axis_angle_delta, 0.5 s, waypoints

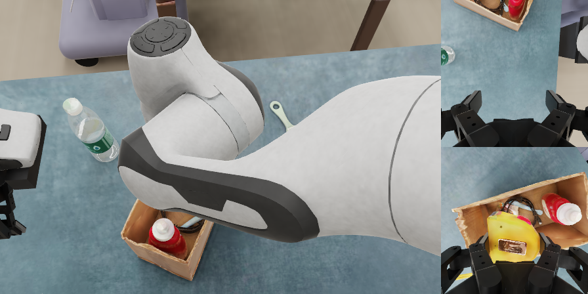R 398 88 226, 0 0 -100, -74 67 0, 61. L 321 332 307, -3 1 -100, -100 1 3, 85. Camera 84 49 866, 48 -4 -88, -9 -100 0

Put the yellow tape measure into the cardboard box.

right position: 0.0 0.2 -9.2; rotation: 0.95 -0.30 0.13 0.3; gripper: 2.1
